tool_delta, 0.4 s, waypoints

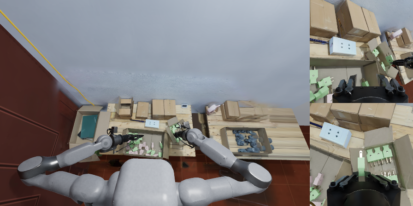R 171 1178 298, -30 92 27, 93 21 32, 13. L -93 1117 269, 72 63 30, 69 -68 -23, 47. Camera 1316, 1 90 44, 100 -1 0

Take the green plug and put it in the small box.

R500539500486493491487 L500501499501500500501
